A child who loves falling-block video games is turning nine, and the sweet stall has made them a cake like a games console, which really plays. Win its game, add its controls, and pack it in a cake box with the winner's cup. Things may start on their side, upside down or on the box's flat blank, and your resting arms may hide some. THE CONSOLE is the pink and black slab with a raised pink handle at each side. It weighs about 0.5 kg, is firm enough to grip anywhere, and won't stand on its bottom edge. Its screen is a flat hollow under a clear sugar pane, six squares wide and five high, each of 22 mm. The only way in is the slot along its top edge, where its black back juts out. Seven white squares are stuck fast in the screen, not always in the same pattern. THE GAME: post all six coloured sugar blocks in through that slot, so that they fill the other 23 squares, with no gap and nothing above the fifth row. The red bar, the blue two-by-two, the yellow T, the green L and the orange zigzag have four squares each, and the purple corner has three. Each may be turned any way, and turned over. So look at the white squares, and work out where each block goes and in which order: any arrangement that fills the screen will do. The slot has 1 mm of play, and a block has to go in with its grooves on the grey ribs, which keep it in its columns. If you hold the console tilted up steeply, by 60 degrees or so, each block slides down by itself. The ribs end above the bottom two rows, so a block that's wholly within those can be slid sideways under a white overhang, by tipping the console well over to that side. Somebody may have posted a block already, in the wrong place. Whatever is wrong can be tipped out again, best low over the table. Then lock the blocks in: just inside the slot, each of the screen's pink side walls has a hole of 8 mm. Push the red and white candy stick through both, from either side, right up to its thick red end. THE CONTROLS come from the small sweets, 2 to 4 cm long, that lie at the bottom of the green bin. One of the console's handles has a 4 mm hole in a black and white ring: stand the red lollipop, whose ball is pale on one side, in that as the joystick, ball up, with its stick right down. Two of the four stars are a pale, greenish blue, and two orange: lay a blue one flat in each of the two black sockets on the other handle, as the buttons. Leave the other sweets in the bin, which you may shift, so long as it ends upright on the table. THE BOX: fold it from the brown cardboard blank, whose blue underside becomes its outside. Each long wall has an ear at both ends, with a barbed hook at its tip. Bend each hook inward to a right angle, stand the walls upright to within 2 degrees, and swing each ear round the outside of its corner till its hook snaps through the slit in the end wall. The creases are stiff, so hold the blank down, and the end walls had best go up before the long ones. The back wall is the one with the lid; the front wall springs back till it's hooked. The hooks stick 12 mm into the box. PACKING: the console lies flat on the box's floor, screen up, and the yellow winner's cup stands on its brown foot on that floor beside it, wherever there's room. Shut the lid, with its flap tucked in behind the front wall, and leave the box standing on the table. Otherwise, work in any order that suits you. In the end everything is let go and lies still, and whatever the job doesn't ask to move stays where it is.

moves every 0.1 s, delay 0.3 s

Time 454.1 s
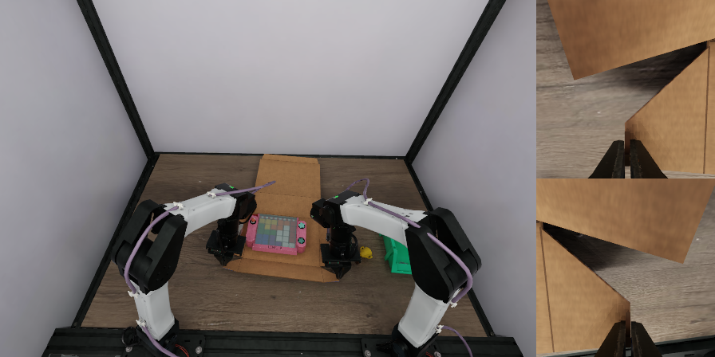C547 R553689326509594466599488496002 L468689335485596475598511482003

R499497498497499502500 L501496497
R499497498497499502500 L501496497
R499497498497499502500 L501496497
R499497498497499502500 L501496497
R499497498497499502500 L500497497
R499497498497499502500 L500498497
R499498497497499502500 L499499496
R499499496497499501500 L499499496
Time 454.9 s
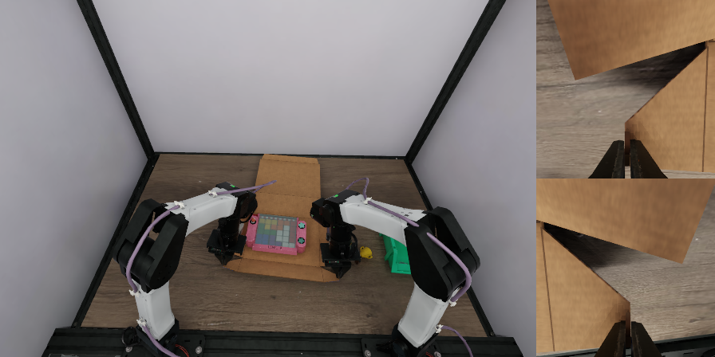C547 R553689326509593465599489496002 L468689335484596475598511482003

R499500496 L499499496
R499500496 L499499496
R499500496 L499499496
R499500496 L499499496
R499500496 L499499496
R499500496 L499499497
R499500496 L499499497
R499500496 L499499497
R499500496 L499499497
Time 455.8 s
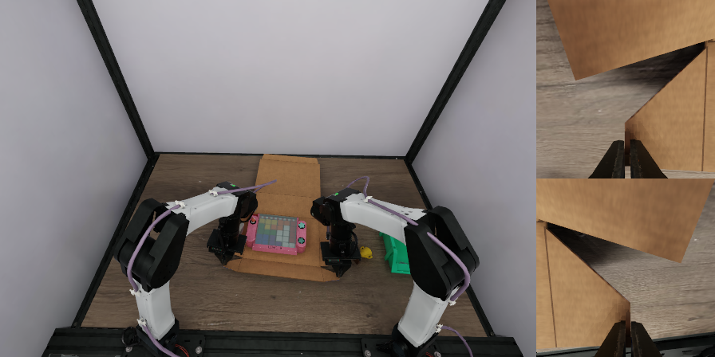C547 R553688327509593465599489496002 L468689335484595475598512481003

R499500496 L499499497
R499500497 L499499497
R499500497 L499499497
R499500497499500501520 L499499497499500500520
R499499497499500501520 L499499498499500500520
R500499498500501500515 L499500499499500500515
R503500499
R504500500502501497500 L500501503
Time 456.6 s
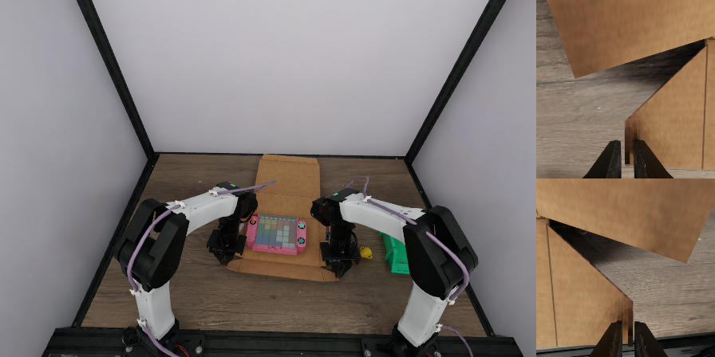C547 R552688326507593463600491498013 L468688334484595473598511482014

R505500501502501496500 L500501504
R505489507502501496500 L501488511503500500500
R505477513503501496500 L502475517504500499500
R506471525508501499500 L502470531508500495500
R511472533511502501500 L500473539511501492500
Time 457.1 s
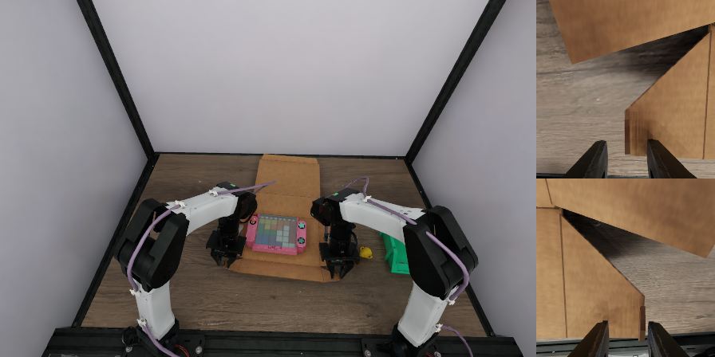C547 R551688325505592462600494498021 L468688333484594471598511482022

R516478533512502501500 L495481540511501491500
R518483536515502502500 L494487545513501489500
R517486539518501504500 L496491549515502487500
R515489538519500504500 L498495549516502487500
R514488545522500506505 L500496556519503486505
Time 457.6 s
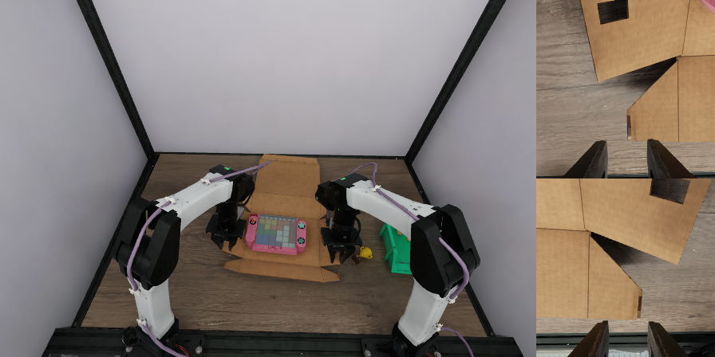C547 R551680335499595468600500497021 L469678343491597479598505483022

R512487549524500507505 L502495561521503485505
R511488548524501506500 L503495559520503485500
R511487551525501507500 L502494562521503485500
R509485552526501508500 L502493564522503484500
R508485549524501508500 L502493562522503485500
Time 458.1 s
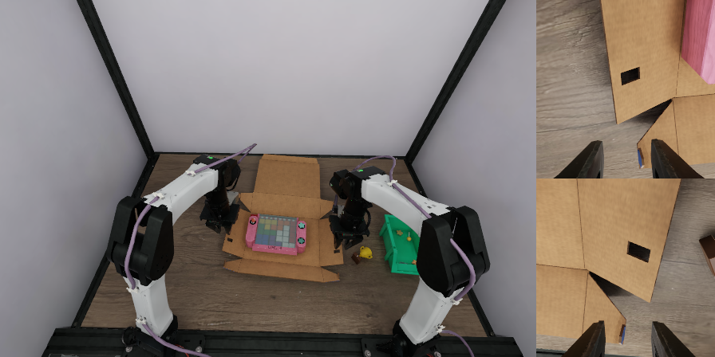C547 R556679345491598481600509498025 L467676356505599489598493483026

R509484551525502508500 L502491565523502484500
R508483552526502509500 L502490567524502484500
R508483550525502508500 L503488564524502485500
R509482552525502509505 L502489567525502484506
R509482552525502509505 L502488568525502484506
